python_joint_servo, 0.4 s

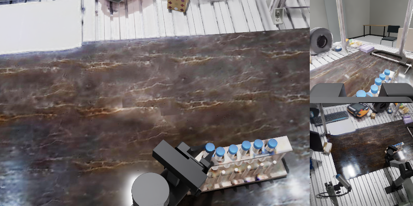R joints 0 95 37 55 46 4, 415 -124 136, 69 -73 -4, -73 -68 -3, 15. Camera 149 6 805, 50 -5 -86, -9 -100 0
arm.servo_j([-0.006, 1.661, 0.652, 0.955, 0.808, 0.064])
arm.gripper.move(0.015)

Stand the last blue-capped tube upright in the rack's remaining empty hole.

arm.servo_j([-0.005, 1.725, 0.620, 1.035, 0.800, 0.071])
arm.gripper.move(0.000)
